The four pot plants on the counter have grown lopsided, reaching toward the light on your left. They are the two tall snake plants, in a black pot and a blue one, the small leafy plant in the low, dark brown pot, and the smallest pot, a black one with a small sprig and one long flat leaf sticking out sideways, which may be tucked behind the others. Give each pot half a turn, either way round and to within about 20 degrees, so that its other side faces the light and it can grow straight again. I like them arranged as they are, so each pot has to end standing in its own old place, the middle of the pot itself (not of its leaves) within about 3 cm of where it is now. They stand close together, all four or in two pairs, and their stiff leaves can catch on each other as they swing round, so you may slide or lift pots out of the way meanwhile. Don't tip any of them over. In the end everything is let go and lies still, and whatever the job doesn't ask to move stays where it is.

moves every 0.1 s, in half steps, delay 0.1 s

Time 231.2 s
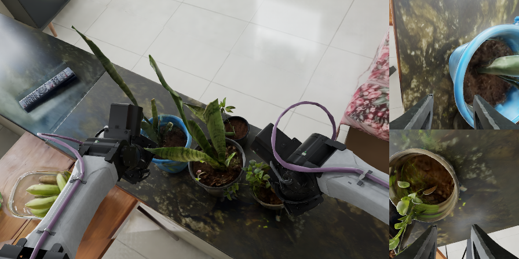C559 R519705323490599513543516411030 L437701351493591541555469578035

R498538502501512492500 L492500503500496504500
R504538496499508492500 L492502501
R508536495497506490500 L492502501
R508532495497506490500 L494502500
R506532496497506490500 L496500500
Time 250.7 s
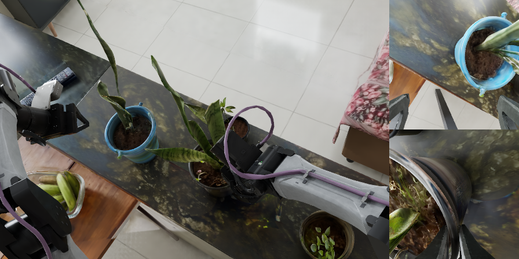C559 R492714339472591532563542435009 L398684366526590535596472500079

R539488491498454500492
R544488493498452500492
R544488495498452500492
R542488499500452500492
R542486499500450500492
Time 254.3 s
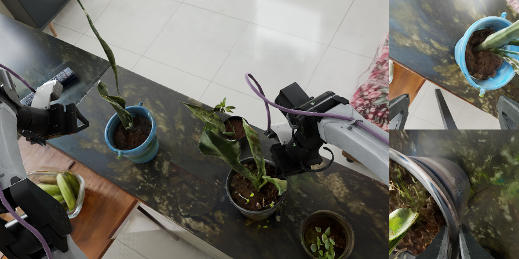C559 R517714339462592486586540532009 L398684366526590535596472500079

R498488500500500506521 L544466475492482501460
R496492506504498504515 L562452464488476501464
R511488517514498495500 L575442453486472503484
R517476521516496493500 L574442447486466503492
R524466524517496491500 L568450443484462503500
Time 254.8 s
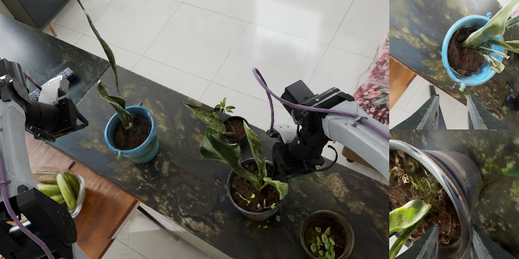C559 R517711337456588480584548526028 L407677363524591534595472509024

R530448528519494491500 L566462445482460501500
R538438529521494490500 L569470449482458501500
R546444529521494487500 L561476456484460501500
R563452518521498483500 L565480461486460501500
R571458509521500481500 L566482465488458501500
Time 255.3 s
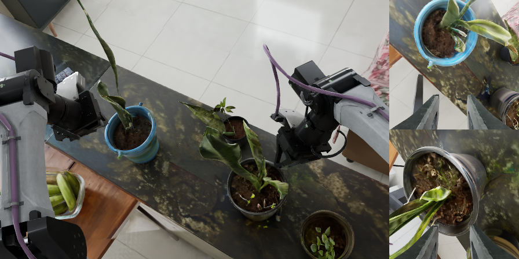C559 R519698340451586482582552526028 L423669357519593531592472528024

R569470505521500479500 L556484472490462503500
R573470507525502478540 L559490480490460501500
R579474507529504478540 L559492486492458501500
R577484509529504478533 L552492492494462500500
R563502512524502476514 L556498500496462500500
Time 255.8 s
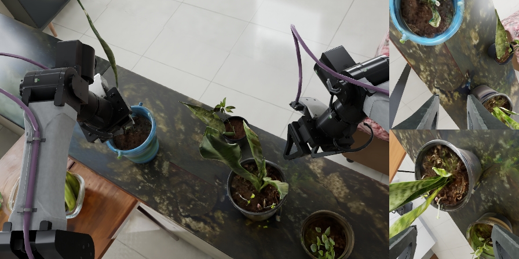C559 R526687338449585488582552524067 L438669354517595527585472545024

R543522517520498475507 L559506508494460500500
R533538520516496473500 L557514514494460500500
R532544522516496473500 L560524522494460500500
R532542522516496473500 L560530526494458500500
R532540522516496473500 L560530532496458500500
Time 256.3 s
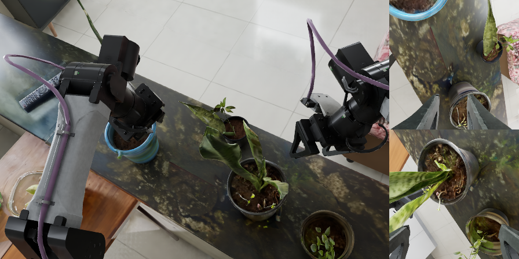C559 R530682336448585492582552524080 L453670354516596524575473560024

R530532526516496475500 L562536534496458500500
R526522526516498477500 L560540534496458500500
R523518520513500481500 L558542532496458500500
R521516515509502483500 L556548532496456500500
R517512509505502488500 L554552530496456502500
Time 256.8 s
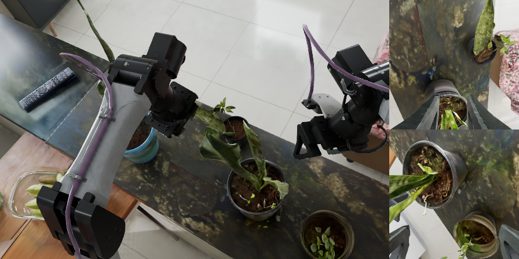C559 R533686338455589496585545528080 L469680359513597519559477577024

R512506503501502492500 L552554530496456502500
R506502502 L550558531496456504500
L546562529496456504500
L542562525496458504500
L538568523496458506500
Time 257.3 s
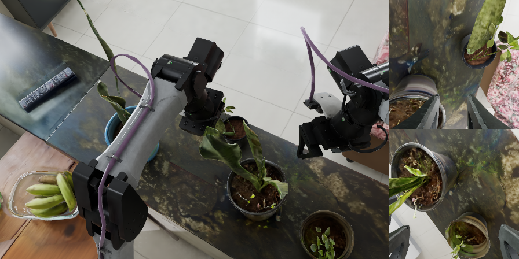C559 R535687339459591498587540528080 L482692363510598515540482590024

L534568522496458506500
L529566520496460506500
L517544515500468506500
L507538514503476508500
L501534512505484508500
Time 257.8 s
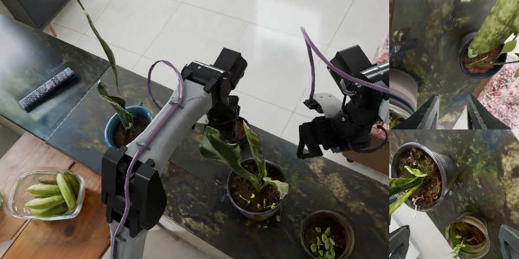C559 R535687339459591498587540528080 L489705366508599512520487597024

L497540510503488508500
L494546506501492510500
L494548500499492512500
L494542500499494512500
L494538498499494510500
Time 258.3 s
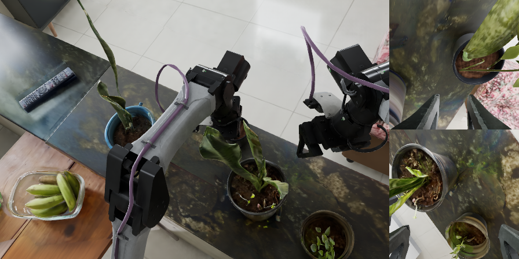C559 R535687340459591498587540529080 L491709369508599514514485598024

L492536497499496510500
L490536497499496510500
L490536495497496510500
L490530495497496510500
L489526493497498512500
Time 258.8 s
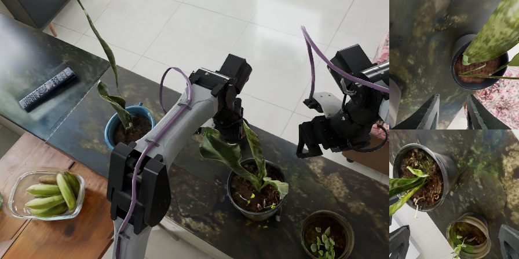C559 R535686340458591498587540529080 L491712369508599514513485598024

L489522493499498510500
L489518493499498510500
L489518493499498510500
L487516491499498510500
L489516493499498510500
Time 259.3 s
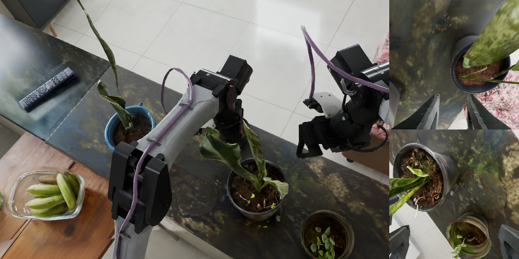C559 R535686340458591498587540528080 L491714369507599513512486598024

L492510495499500508500
L496504498
L496502498
hold
hold
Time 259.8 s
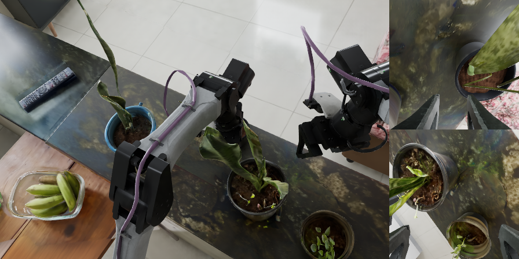C559 R535687340459591498587540528080 L490715369503599513512486598024

hold
L500512502498498500494
L500526506498496500494
L503536508498494500500
L505536512500492498500
L505530514504494498500
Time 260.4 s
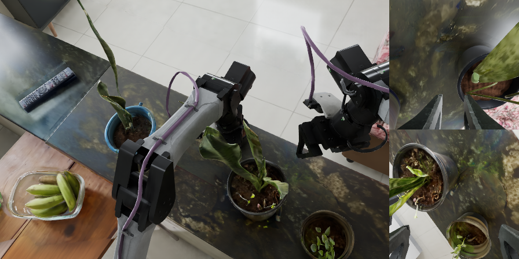C559 R535687340459591498587540528080 L490719369502599511511489599019

L505522514504496498500
L505518512504498498500
L505518512
L505520510
L503522510
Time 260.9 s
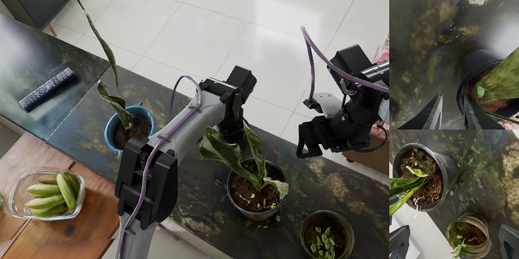C559 R535687340459591498587540528080 L490723369502599511510488599019

L503518508
L503512508
L502506506
L502504506
L502504506
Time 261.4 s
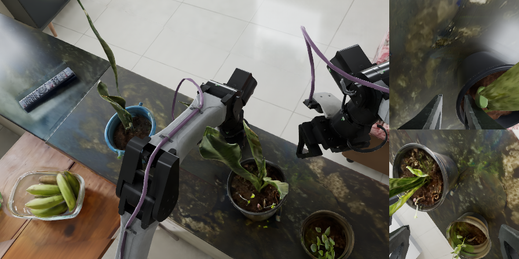C559 R535687340459591498587540528080 L491726370502599512510488599019

L502504506
L502502504502498498493
L502502502502498498493
hold
hold
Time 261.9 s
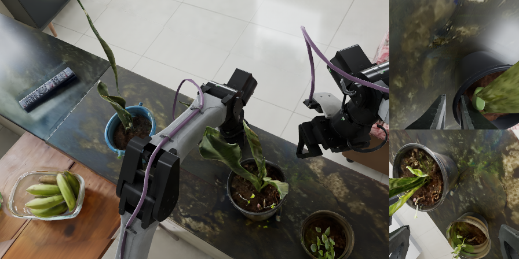C559 R535687340459591498587540528080 L491726370502599513509487599013

hold
hold
L500500498500500500487
L500498498500500500487
L498500494498502500495
L497500492
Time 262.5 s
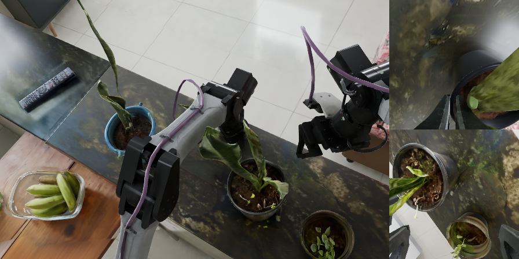C559 R535687340459591498587540528080 L491726371502599514508485599004

L500500494
L499500492
L500500494
L498500494
L498500494
L500500494
L500500494
L500500494
L500500494
L500500494
L490486495496516500497
L480472497496532500497
L472472496496546500497
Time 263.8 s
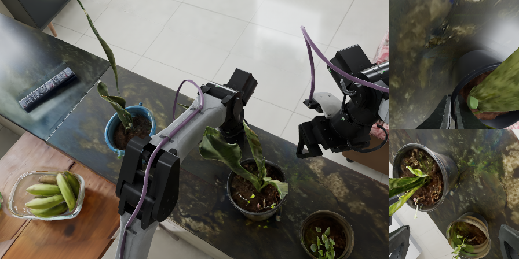C559 R535687340459591498587540528080 L491726371503599514511486598003

L464474495496552500497
L460474495498556500497
L460474497500558500497
L464474501502560498497
L466474502504560498497
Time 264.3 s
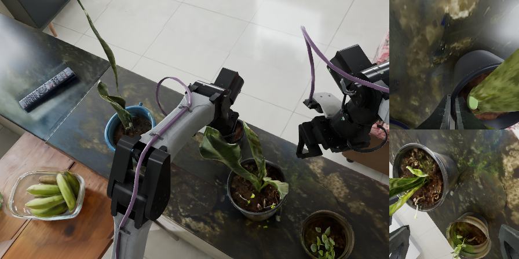C559 R535687340459591498587540528080 L485726370506599510539489592003

L466474504504562496497
L466474506504562496497
L468474508504562496497
L468474508504560498497
L468474506504560498497
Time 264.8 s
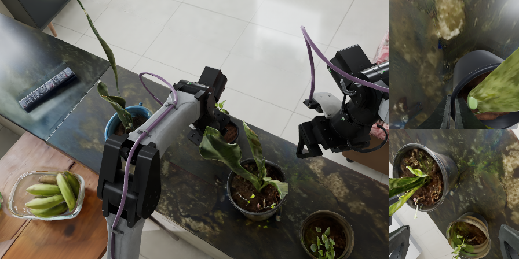C559 R535687340459591498587540528080 L479726371510599506567489574003

L468474506504562498497
L468474506504562498497
L470474508504562498497
L473474510504562498497
L475474512504562498497
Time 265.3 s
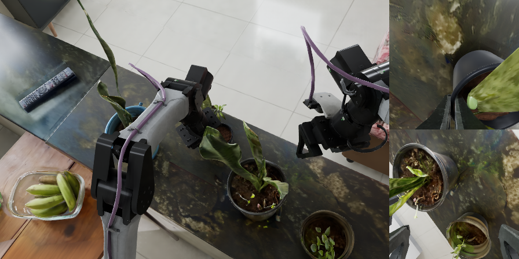C559 R535687340459591498587540528080 L473726371512599502587489547003

L477474518506562496497
L482474523506562494497
L486478523506558494497
L489482521506554494497
L493484517505546492497
